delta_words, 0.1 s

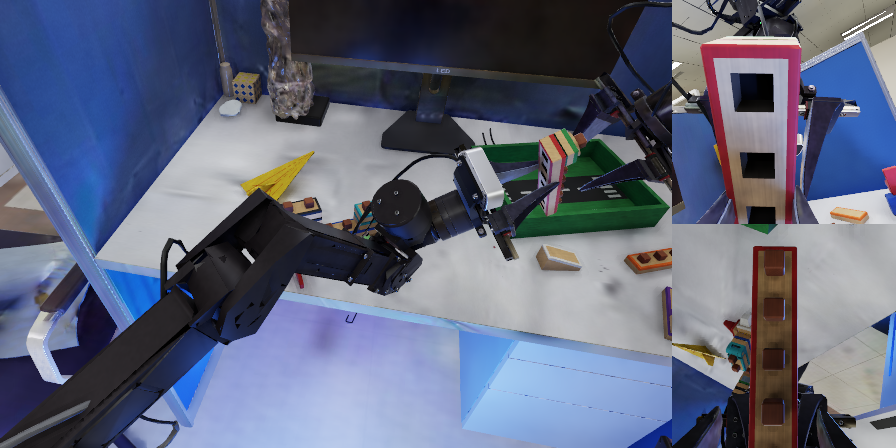R 323 322 436, -51 84 16, 30 35 -89, 53. L 269 322 416, 86 -51 8, 29 35 -89, 31. Camera 536, 2 71 71, 100 -3 0

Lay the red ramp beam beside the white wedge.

R left 2 near 1 tipaway 0 open 1 L right 0 tipaway 0 close 31
